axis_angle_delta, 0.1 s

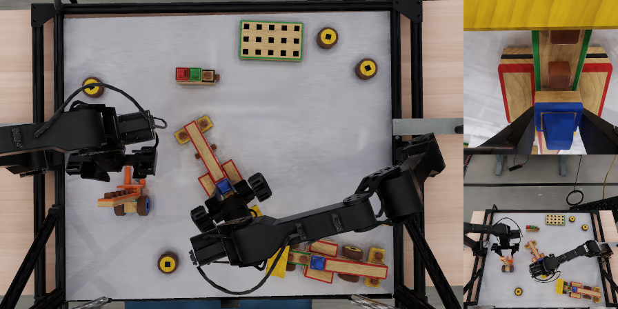R -73 10 69, 43 25 -87, -48 87 1, 31. L -50 240 99, -52 1 -85, 1 100 1, 66. Camera 0 -11 858, 0 0 -100, -1 -100 0

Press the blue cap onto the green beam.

right position: 0.0 -0.2 -0.9; rotation: -0.72 0.70 -0.01 1.2; gripper: 0.0
left position: 0.0 0.0 0.0; rotation: 0.94 0.33 -0.09 0.1; gripper: 6.6
